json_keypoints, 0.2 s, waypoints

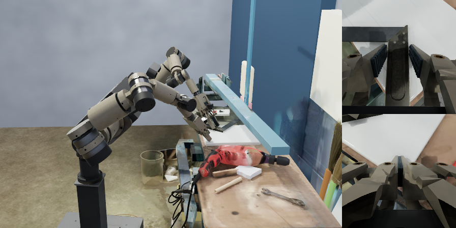R 653 -46 34, 47 45 -76, 69 -72 0, 0. L 679 117 39, 54 -29 -79, -48 -88 0, 36. Base. Camera 694 -1761 782, -12 93 -34, 99 13 0
{"right": {"points": [596.6, -99.3, 125.3, 645.8, -38.4, 33.8, 659.6, -52.9, 33.7]}, "left": {"points": [614.7, 152.4, 133.7, 666.0, 92.8, 38.8, 692.8, 141.7, 39.0]}, "base": [0.0, 0.0, 0.000]}

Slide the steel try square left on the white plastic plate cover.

{"right": {"points": [596.7, -99.4, 125.5, 645.8, -38.7, 33.9, 659.5, -53.2, 33.8]}, "left": {"points": [614.3, 158.9, 133.7, 669.4, 106.2, 38.8, 688.8, 141.6, 39.0]}}
